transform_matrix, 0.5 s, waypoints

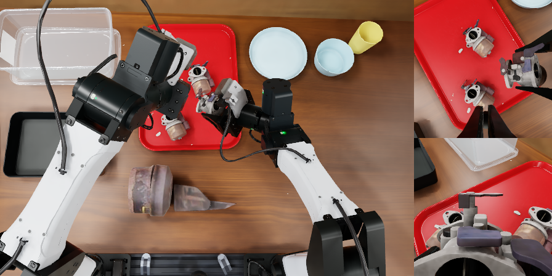R 405 -57 158, 41 78 -48, 87 -49 -6, 66. L 393 34 301, 45 -26 -85, -47 -88 2, 6. Camera 155 -10 877, 22 -4 -97, 0 -100 5
right matrix: 0.283 0.868 0.408 0.405 0.389 -0.493 0.778 -0.057 0.877 -0.061 -0.477 0.158; gripper: 0.066
left matrix: 0.758 -0.471 0.452 0.393 -0.395 -0.882 -0.257 0.034 0.520 0.016 -0.854 0.301; gripper: 0.006

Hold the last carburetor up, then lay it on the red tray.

right matrix: 0.359 0.885 0.295 0.402 0.671 -0.465 0.577 -0.088 0.648 -0.009 -0.761 0.110; gripper: 0.026
left matrix: 0.822 -0.280 0.496 0.360 -0.235 -0.960 -0.152 0.061 0.519 0.008 -0.855 0.313; gripper: 0.000
